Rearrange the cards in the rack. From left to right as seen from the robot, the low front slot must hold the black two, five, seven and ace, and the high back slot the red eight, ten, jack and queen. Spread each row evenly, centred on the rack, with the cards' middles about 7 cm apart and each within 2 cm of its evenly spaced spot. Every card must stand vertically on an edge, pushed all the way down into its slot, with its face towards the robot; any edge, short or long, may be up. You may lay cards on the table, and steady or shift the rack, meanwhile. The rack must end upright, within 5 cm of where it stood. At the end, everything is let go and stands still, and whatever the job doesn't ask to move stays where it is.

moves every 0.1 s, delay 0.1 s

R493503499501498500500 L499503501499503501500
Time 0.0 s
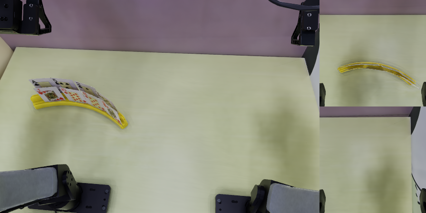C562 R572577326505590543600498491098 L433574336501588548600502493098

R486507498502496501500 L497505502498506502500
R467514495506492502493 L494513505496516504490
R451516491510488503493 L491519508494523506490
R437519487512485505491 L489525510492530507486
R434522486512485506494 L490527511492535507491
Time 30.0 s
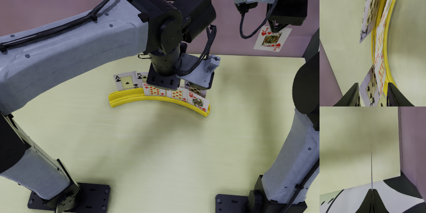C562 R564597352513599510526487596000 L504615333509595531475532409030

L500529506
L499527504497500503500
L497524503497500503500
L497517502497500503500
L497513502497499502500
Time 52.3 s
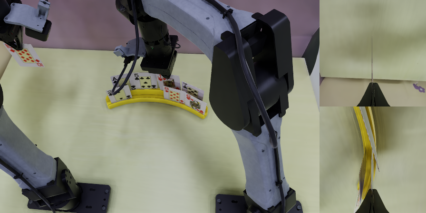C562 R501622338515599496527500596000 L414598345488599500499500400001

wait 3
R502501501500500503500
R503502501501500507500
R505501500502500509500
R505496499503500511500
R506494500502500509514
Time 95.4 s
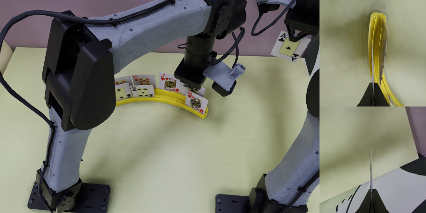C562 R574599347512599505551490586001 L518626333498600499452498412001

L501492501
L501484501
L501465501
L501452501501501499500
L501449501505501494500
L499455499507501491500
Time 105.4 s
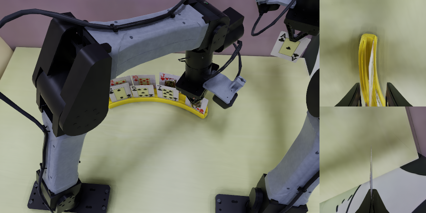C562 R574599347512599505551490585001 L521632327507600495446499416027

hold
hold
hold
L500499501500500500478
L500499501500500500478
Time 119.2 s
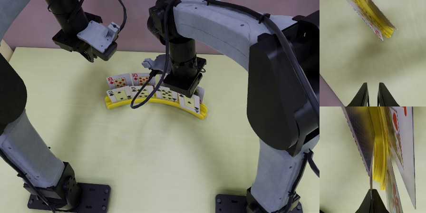C562 R515629328514598488551503586001 L455611346508600495451499413012

R501483502506500504500
R501482502506500503500
R500481502506500503500
R500481502506500503500
R499483502505500503500
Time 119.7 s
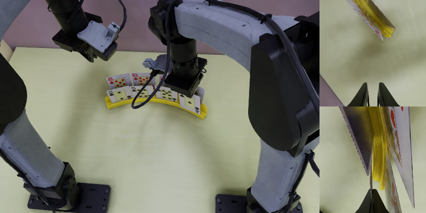C562 R516628328513599490551502586001 L455611346508600495451499413013

R500489502504500502500
R500495501
hold
hold
hold
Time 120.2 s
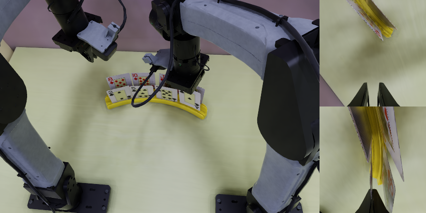C562 R516625329511599494551500586001 L455611346507600495451499413013

hold
R502502501499501500500
R504504502
R504506502498501499500
R502509501497501498500
R500511500496500498500
R500513499495500498500
R500515499495500498500
R500516499495500497500
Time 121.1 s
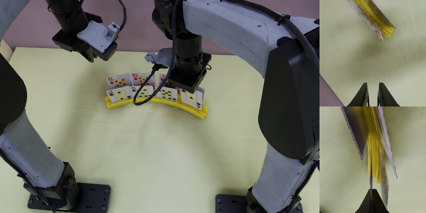C562 R517626329511599493552500586001 L455611346507600495451499413013

R500516499495500497500
R500515499495500497500
R500514499495500497500
R500513499496500498500
R500512500496500498500
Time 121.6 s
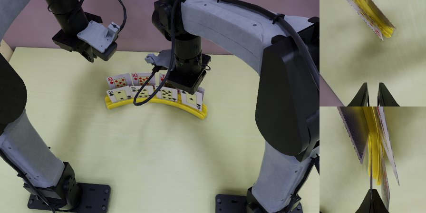C562 R517627329512599492552501586001 L455611346507600495451499413013

R500511499496500498500
R500511499496500498500
R500509500497500499500
R499505500
hold
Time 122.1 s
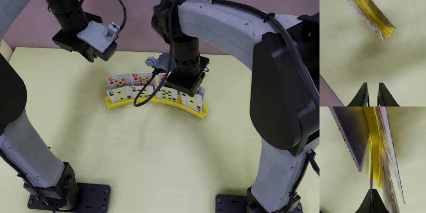C562 R517630329514598488552503586001 L455611346507600495451499413013

hold
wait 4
R501500500502500503500
R503501500505500507500
R504502497505500509500
R504499493505500510500
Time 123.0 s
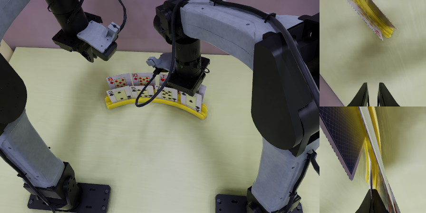C562 R518631330510599493552501585001 L455611346507600495451499413013

R501498492503500508514
R499498492502500507512
R498490493501499505508
R497479494503499504500
R498462495507499507500
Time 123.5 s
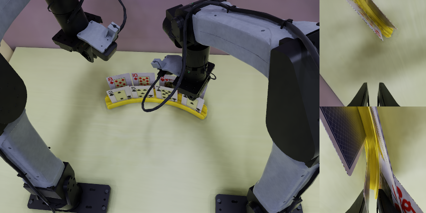C562 R518632329504600494552503586013 L455611346507600495451499413013

R498450495510499510500
R501453495516501517509
R505463495519502523509
R512479488519503526511
R514491482516502527507
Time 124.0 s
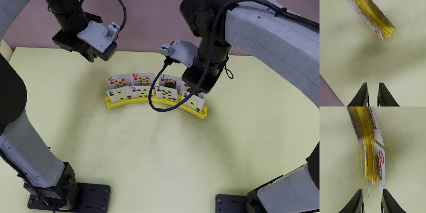C562 R522619328484598516555496583025 L455611346507600495451499413013

R512495480516500529510
R510495480516499530507
R507502480517498531510
R505511481518497531507
R502516480517497531509
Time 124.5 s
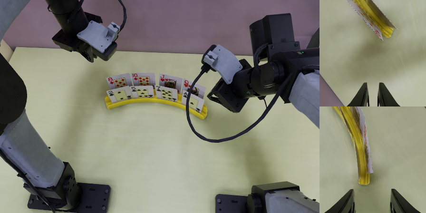C562 R532621324455579542563495577041 L455611346507600495451499413013

R500517480517496531506
R492522486514495526506
R485529490511494522500
R481528491505494515500
R484527489497496511500
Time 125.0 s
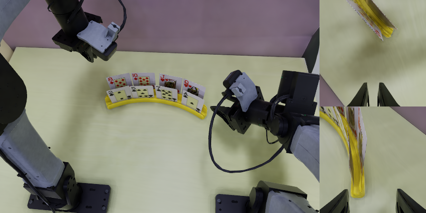C562 R534633323437553557564494577050 L455611346507600495451499413013

R488514491496497507500
R491506493497498506500
R492500493499498504500
R492499493499498504500
R492500493498498503500
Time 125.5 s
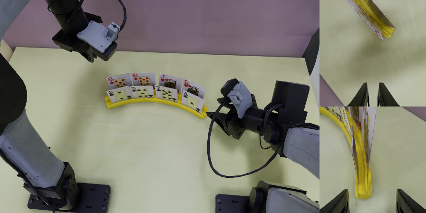C562 R533637323435552556564497577050 L455611346507600495451499413013

R493500493499498503500
R494499495499498503500
R496498497
R497497499
R498498500
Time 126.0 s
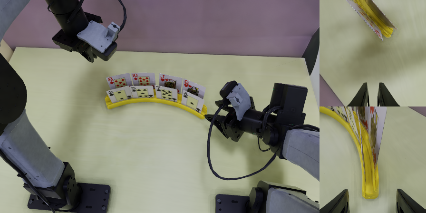C562 R531637321433551554563501578050 L455611346507600495451499413013

hold
hold
hold
R498507501
R495515503
R490527505
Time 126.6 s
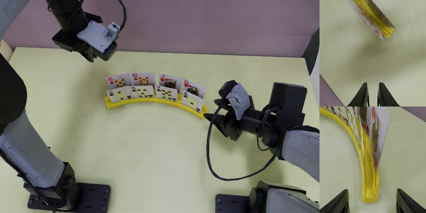C562 R530637322432548555561497579050 L455611346507600495451499413013

R488536506495501500500
R491534505493503499492
R495529503492504499492
R500518502494504499500
R503512501495504498500
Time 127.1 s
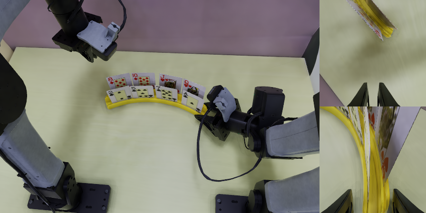C562 R525646324430548553560499580042 L455611346507600495451499413013

R504507501497503498500
R503506501498503498500
R503506501498503498500
R503506501498502498500
R503505501
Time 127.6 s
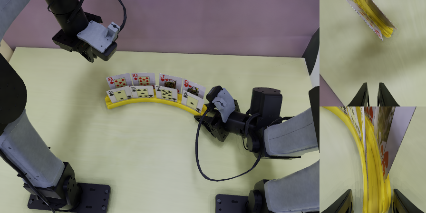C562 R525647324431550553562501579042 L455611346507600495451499413013

R502503501
R501501501
hold
R501500501500500500489
R500500501500500500489
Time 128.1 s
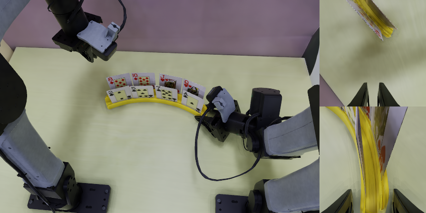C562 R526648324432551554562501578036 L455611346507600495451499413013

R500500501500500500491
R500499501501500500495
R500499501501500500494
hold
R497496501501500500487
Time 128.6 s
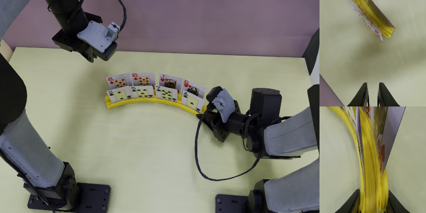C562 R526648324432551553562501578025 L455611346507600495451499413013

R494494500501500500487
R482494499501501500488
R472494498501502500490
R464495496500504501490
R462497495498507502490
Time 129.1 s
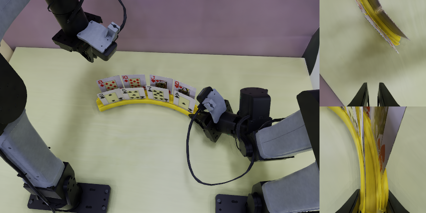C562 R516646323431550553559497580025 L455611346507600495451499413013

R461500496496509502490
R463504497495511501490
R464503500496512501490
R463498505499513501490
R462495509501513501490
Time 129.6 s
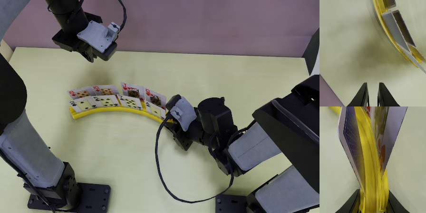C562 R497648318432552551560501580025 L455611346507600495451499413013

R461495509502513501490
R461494509502512502490
R460494508501512502490
R463495507501511502490
R465495507502510502490
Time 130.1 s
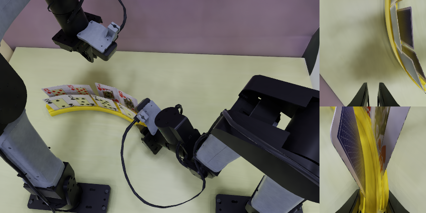C562 R478648317436553556565500576025 L455611346507600495451499413013

R476497508501509500490
R485499507501507499490
R494498507501506500490
R498499506501505500490
R500499505501504500490
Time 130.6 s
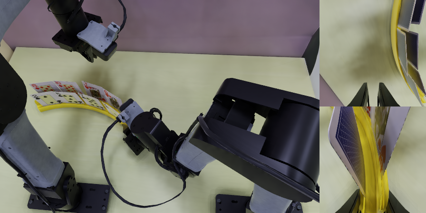C562 R472648317439553559569500572025 L455611346507600495451499413013

R500498505501503500490
R500498505501503500490
R500498505501503500490
R500498505
R500499503
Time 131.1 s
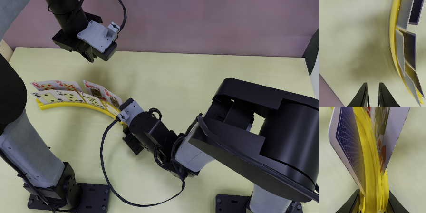C562 R472648318440553560570500571025 L455611346507600495451499413013

R500499502
hold
hold
R499499500501500500514
hold
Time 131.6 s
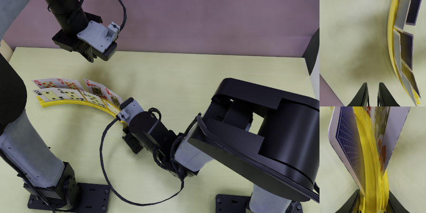C562 R472648318441553561572499570028 L455611346507600495451499413013

R499499500500499500517
R498498499500498500507
R501489495500498501506
R505480491
R508454487501498503500
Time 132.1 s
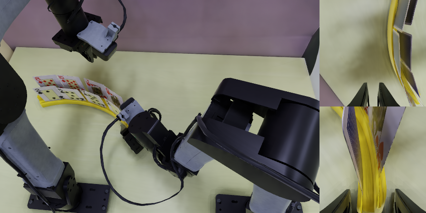C562 R473648318443555561572498569047 L455611346507600495451499413013

R511434485502499505500
R511423487502499506500
R508423491502500505500
R501433497502500506500
R497441500503500507500
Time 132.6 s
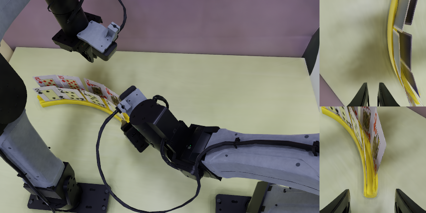C562 R477622313441554560571498571047 L455611346507600495451499413013

R507462505502500505500
R515475510501500503500
R522478515
R526478519501499503500
R517479512501498504500
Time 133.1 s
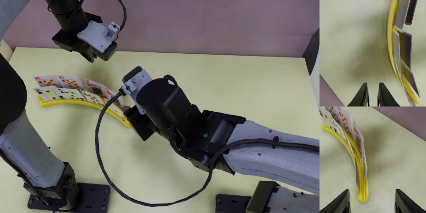C562 R484613318443553563573499568047 L455611346507600495451499413013

R506484504501496503500
R500489499501496503500
R500490500501497502500
R501491501501498502500
R501490501501498502500
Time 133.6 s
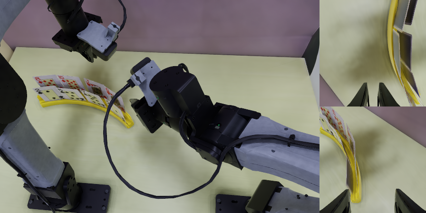C562 R485611319441553561572499570047 L455611346507600495451499413013

R501491501
R500494500
R500498500
hold
hold
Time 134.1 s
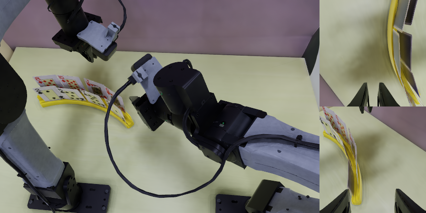C562 R485609319439551561571500571047 L455611346507600495451499413013

hold
hold
hold
hold
hold
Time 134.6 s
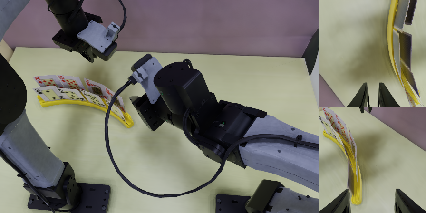C562 R485609319439551561571500571047 L455611346507600495451499413013

hold
hold
hold
hold
hold
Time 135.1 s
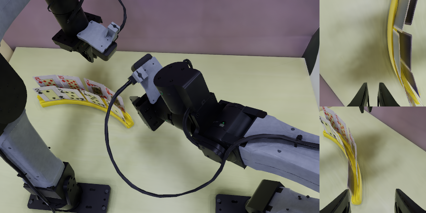C562 R485609319439551561571500571047 L455611346507600495451499413013

hold
hold
hold
hold
hold
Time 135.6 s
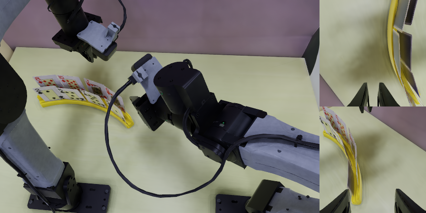C562 R485609319439551561571500571047 L455611346507600495451499413013

done
